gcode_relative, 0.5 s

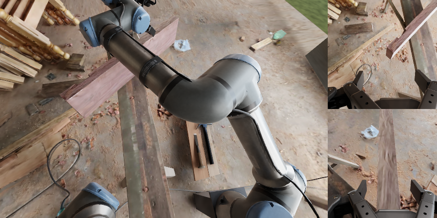R 874 -23 633, 45 -45 -77, -70 -71 1, 77. L 376 372 851, 48 1 -88, 0 -100 -1, 88. Camera 153 20 1118, 45 -13 -89, -13 -99 8

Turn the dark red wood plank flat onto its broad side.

T1 G91 G1 X-1.5 Y-1.3 Z-29.6 A0.1 B-0.2 C0.0 S77.6
